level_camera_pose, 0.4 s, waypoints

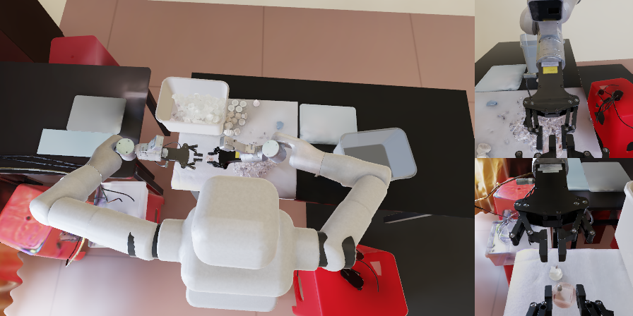R -80 1083 344, -88 47 6, 6 -1 100, 27. L -124 1047 335, 99 16 -5, -6 2 -100, 12. Camera 1219, 1 95 30, 100 -2 0
R480771336412547506506499600027 L469762334599516495494502400012

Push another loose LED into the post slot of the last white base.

R476778333416551516519499598012 L468752342596527498497503400012
